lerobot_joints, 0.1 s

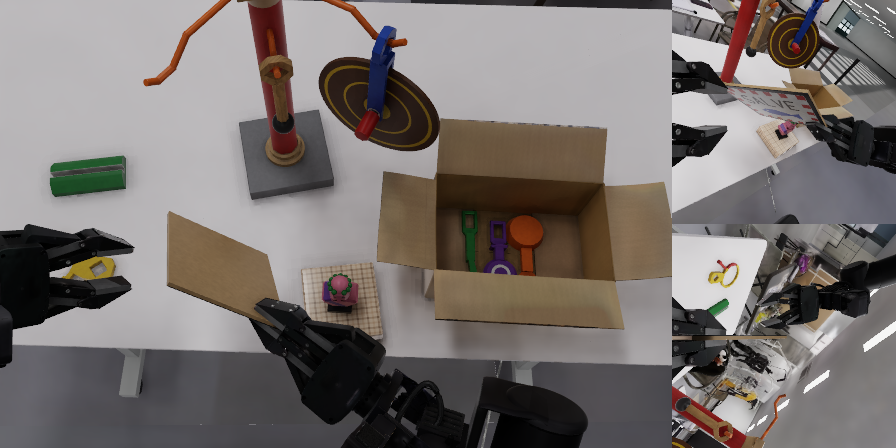R joints -19 -34 73 -103 12 -11 -20, 316 119 203, 52 85 10, 66 -48 58, 5. L joints -8 91 -43 -103 6 -36 -14, 354 287 212, 40 -74 -55, -76 7 -65, 36. Camera 137 33 861, 40 4 -91, 9 -100 0
{"right_j1.pos": -19.4, "right_j2.pos": -33.6, "right_j3.pos": 73.2, "right_j4.pos": -102.7, "right_j5.pos": 12.2, "right_j6.pos": -11.0, "right_j7.pos": -20.2, "right_grip.pos": 5, "left_j1.pos": -8.2, "left_j2.pos": 91.3, "left_j3.pos": -43.0, "left_j4.pos": -103.4, "left_j5.pos": 6.5, "left_j6.pos": -35.9, "left_j7.pos": -13.5, "left_grip.pos": 33}

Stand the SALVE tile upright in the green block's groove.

{"right_j1.pos": -21.5, "right_j2.pos": -30.7, "right_j3.pos": 72.2, "right_j4.pos": -98.1, "right_j5.pos": 2.9, "right_j6.pos": -14.6, "right_j7.pos": -14.3, "right_grip.pos": 0, "left_j1.pos": -8.2, "left_j2.pos": 91.3, "left_j3.pos": -43.0, "left_j4.pos": -103.4, "left_j5.pos": 6.5, "left_j6.pos": -35.9, "left_j7.pos": -13.5, "left_grip.pos": 33}
